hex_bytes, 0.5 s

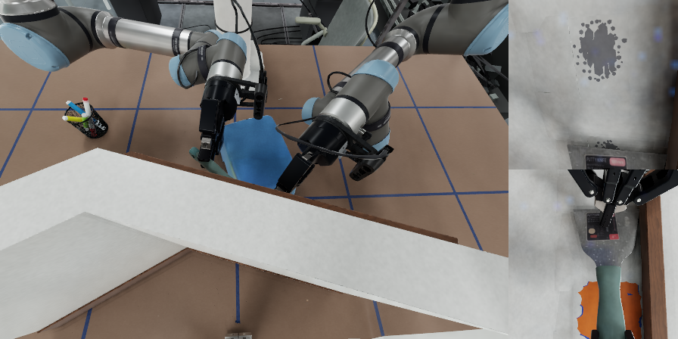R -71 352 181, -12 0 -99, 0 -100 1, 27. L 48 354 100, -65 21 -73, -14 -98 -16, 1. Camera 703, 5 91 42, 100 -5 0

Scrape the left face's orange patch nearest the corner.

6CC7FF7CC800800800FFE6DB81F887800800800FC7
